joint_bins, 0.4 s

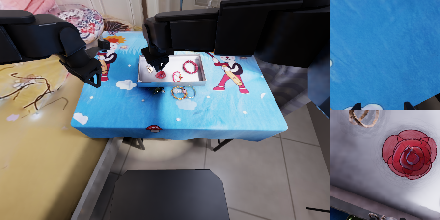R joints -80 2 100 -68 -93 -40 68, 632 49 83, 10 2 -99, 44 -90 3, 15. L joints 87 -54 -104 106 88 18 -73, 523 262 123, 1 0 -100, -57 -82 0, 29. Torso joints 160. Base. Camera 217 26 469, 50 -1 -87, -1 -100 0

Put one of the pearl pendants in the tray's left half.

137 108 128 156 130 135 120 22 128 128 128 128 128 128 128 77 128 128 128 128
